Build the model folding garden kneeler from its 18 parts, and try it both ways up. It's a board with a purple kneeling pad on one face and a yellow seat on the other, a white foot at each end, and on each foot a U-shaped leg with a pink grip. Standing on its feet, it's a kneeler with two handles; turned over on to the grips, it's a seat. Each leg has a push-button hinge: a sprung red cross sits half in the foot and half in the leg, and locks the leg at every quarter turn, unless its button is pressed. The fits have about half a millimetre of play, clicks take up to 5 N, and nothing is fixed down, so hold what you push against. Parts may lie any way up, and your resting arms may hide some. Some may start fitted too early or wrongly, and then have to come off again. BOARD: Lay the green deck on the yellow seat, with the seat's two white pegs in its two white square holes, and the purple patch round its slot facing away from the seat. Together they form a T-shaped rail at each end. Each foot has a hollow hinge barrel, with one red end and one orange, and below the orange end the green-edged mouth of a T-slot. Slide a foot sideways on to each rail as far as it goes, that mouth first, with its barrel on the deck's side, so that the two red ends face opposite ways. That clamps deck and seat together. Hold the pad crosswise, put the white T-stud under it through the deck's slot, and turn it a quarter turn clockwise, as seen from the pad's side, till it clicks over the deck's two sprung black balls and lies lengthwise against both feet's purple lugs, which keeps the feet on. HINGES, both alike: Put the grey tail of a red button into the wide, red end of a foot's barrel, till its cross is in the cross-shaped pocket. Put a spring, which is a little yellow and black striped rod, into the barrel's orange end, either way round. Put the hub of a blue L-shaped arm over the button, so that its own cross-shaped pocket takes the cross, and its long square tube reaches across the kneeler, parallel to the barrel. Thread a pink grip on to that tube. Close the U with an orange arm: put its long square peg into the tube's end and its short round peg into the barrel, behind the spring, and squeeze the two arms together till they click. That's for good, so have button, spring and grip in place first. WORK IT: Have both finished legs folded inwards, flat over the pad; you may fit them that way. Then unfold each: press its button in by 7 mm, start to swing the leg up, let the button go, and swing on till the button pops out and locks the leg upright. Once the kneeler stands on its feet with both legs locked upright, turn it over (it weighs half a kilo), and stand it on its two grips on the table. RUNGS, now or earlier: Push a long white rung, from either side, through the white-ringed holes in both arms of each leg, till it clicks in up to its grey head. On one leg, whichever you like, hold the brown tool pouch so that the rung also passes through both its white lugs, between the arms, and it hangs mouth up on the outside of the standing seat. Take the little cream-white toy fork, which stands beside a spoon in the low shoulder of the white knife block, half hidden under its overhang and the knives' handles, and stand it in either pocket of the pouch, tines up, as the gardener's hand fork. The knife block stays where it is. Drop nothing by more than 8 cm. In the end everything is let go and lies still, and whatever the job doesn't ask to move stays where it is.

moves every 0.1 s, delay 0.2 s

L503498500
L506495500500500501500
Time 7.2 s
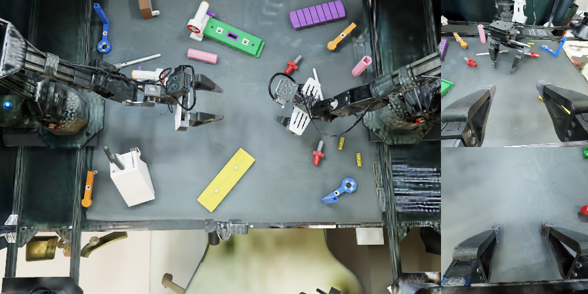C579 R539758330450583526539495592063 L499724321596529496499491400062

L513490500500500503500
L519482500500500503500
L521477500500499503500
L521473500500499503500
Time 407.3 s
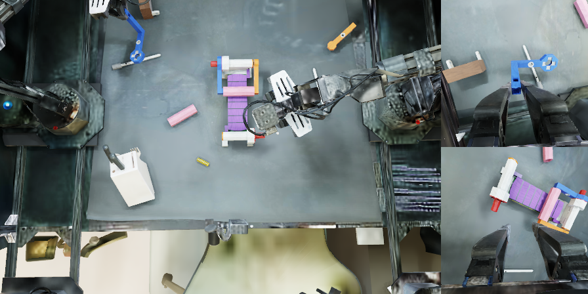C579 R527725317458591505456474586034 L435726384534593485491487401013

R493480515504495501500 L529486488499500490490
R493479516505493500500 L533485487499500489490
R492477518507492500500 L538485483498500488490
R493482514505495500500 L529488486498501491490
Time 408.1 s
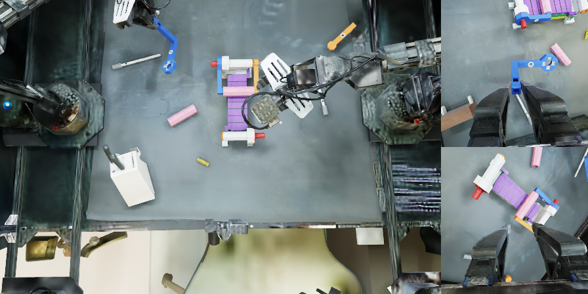C579 R524715325459591510437464569034 L457720374553582479485484402013

R494488514505495499500 L529493485496500491490
R494487515506493499500 L532493484495501490490
R494487516507491499500 L537493481495501489490
R495489513505494500500 L529494484497501491490
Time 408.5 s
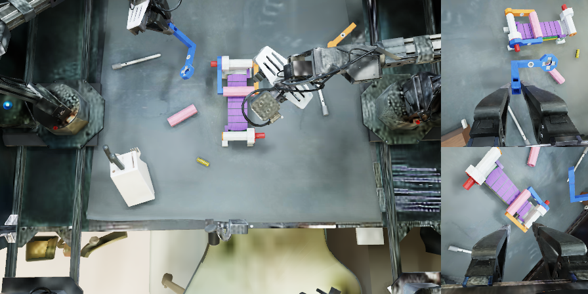C579 R522712329460591512430461559034 L468718369561575475483482403013

R495491512505494499500 L529494485497501490490
R494492513506493499500 L532494484496501488490
R494491514507492499500 L535495481495501487490
R495492512505495499500 L527496485495501491490
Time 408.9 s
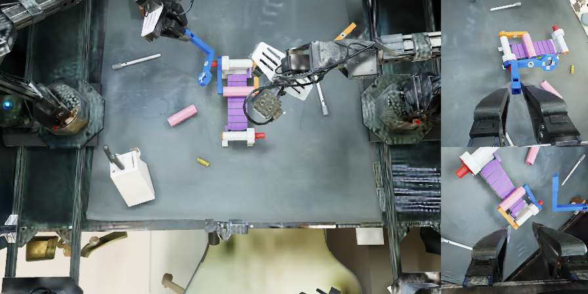C579 R521710333461591514423459548034 L479716363569567472479481404013

R495495510504496500500 L523496488495500491490
R495499509503497500500 L521497490496500491490
R495500509 L521496490496501490490
R495500508502499501500 L517497490497501492490
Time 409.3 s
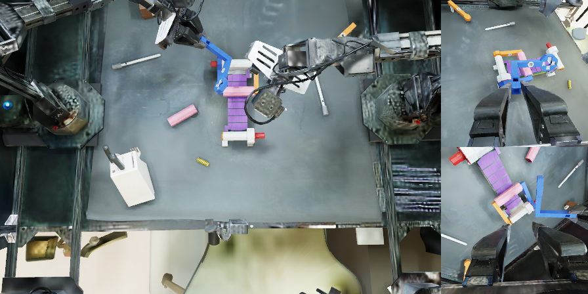C579 R520710335461591517418458539034 L489716358576557468475479405013

R496500508 L514497492497500493490
R497500507501499501500 L511497494497500494490
R498500507 L508497496498500496490
R499502506 L506498496498500496490
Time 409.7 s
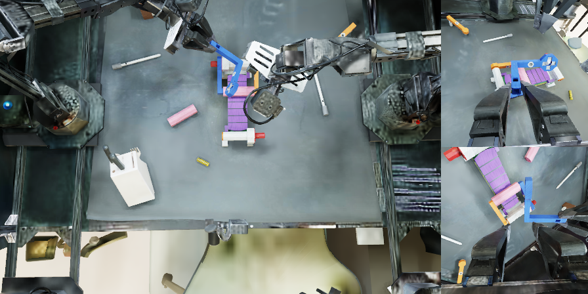C579 R518710336461590518417457535034 L495716356580549465473478406013

R499503505 L506498496499501496490
R499505505 L506498496499501496490
R499505505 L506498496498501496490
R499506505 L506498496498500496490
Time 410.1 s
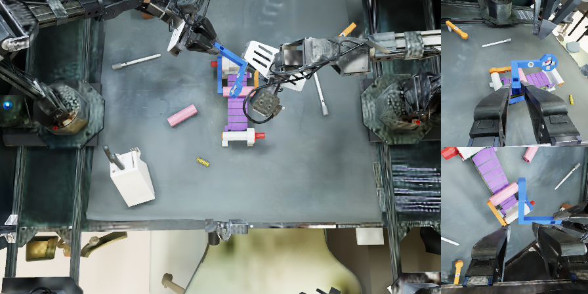C579 R518711337460590517417456534034 L497716355582545464471478407013

R500505505 L504497496499500497490
R500503505 L503497498
R501501505 L501497499
R501501504 L501497499
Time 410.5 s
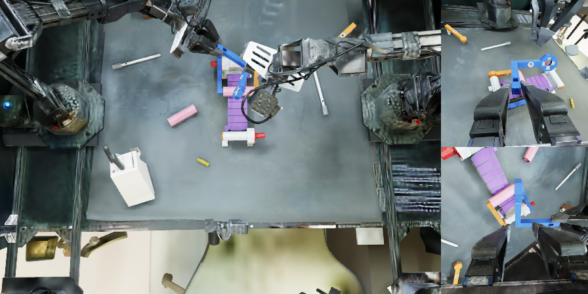C579 R517712337460590517417456534034 L499717354583543464471478407013

R501500504 L500497499
R501501504 L500497499
R501500504 L500497500
R501499502 L500497499
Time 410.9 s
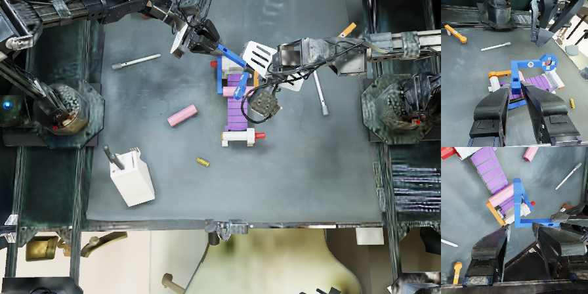C579 R517712337460590518417456535034 L499717354583542464471478407013

L500497499
L500497500
L500498500
R500505501
R498508502501499500500
R495515503
